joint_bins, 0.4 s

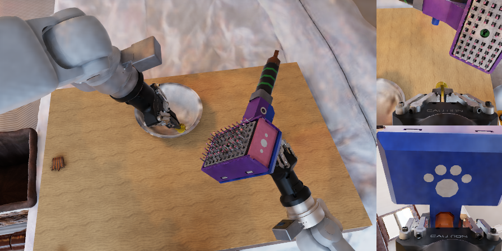R joints -80 40 18 120 -37 13 34, 441 -154 414, 74 49 47, -20 -50 84, 42. L joints 87 67 -59 -103 -101 20 44, 441 17 409, 8 -47 -88, -99 -13 -2, 6. Camera 86 -6 977, 53 0 -85, 0 -100 0

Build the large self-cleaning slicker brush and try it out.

143 134 117 115 136 150 129 72 126 128 117 129 117 129 139 0
